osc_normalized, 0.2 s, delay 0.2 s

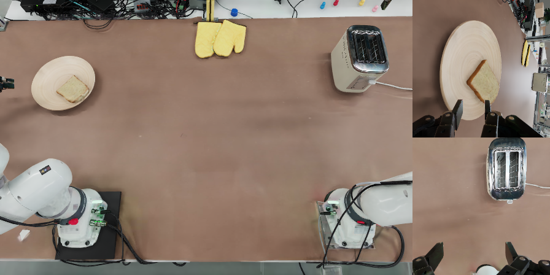R 508 -533 501, -8 -2 -100, -7 -100 2, 85. L 495 870 150, 24 -79 -57, 17 -54 82, 32. Camera -83 13 1041, 35 2 -94, 0 -100 -2

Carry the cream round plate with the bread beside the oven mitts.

[0.000, 0.000, 0.000, 0.000, 0.000, 0.000, -1.00, 0.011, 0.054, -0.114, -0.043, -0.013, 0.024, 0.28]
